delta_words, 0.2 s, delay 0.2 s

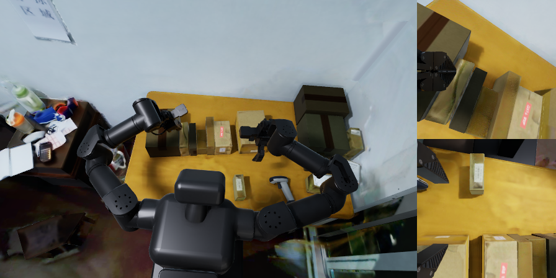R 245 1069 516, -15 99 -5, -6 5 100, 108. L -138 1076 674, 19 88 43, 46 30 -83, 0. Camera 1259, 2 88 48, 100 -2 0

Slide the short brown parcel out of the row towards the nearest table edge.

R right 9 up 2 away 4 tipaway 1 tipleft 1 L right 37 down 15 away 30 tipnear 2 cw 6 tipleft 7
